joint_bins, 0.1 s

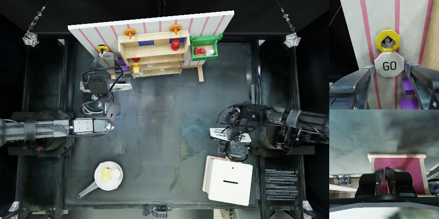R joints -23 -4 58 56 64 -142, -70 -243 67, -75 13 -65, -16 -99 -1, 0. L joints 5 1 33 88 87 -123, 245 173 259, 100 6 -6, 6 -100 0, 43. Camera 15 -2 855, 11 -1 -99, 0 -100 1

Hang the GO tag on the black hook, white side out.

128 128 128 128 128 128 0 128 128 128 128 128 128 0
